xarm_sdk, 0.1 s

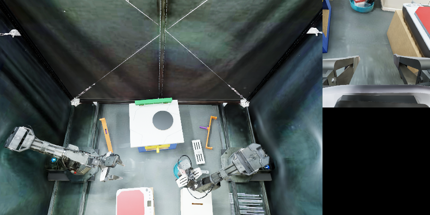R -37 -133 17, 51 26 -82, -46 89 0, 36. L -55 210 112, -17 -79 -59, -98 10 16, 61. Camera -223 18 1238, 45 -2 -90, 0 -100 2
right.set_servo_cartesian([-37.0, -133.3, 17.0, -179.9, 35.1, -152.4])
right.set_gripper_position(506)
left.set_servo_cartesian([-55.2, 210.3, 112.0, 165.0, -52.2, -83.8])
left.set_gripper_position(850)

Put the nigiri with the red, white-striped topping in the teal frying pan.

right.set_servo_cartesian([-34.9, -133.8, 17.0, -180.2, 35.1, -153.4])
right.set_gripper_position(0)
left.set_servo_cartesian([-55.2, 210.3, 112.0, 165.0, -52.3, -83.8])
